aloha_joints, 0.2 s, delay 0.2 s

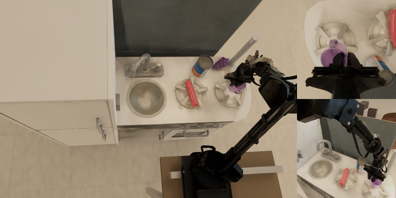R joints -29 33 15 1 43 -19, 303 -169 112, 0 0 -100, 19 98 0, 6. Camera 3 250 850, 31 -12 -94, -5 -99 11
[-0.513, 0.569, 0.256, 0.021, 0.753, -0.335, 0.12]

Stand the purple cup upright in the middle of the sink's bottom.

[-0.509, 0.569, 0.245, 0.027, 0.782, -0.341, 0.00]
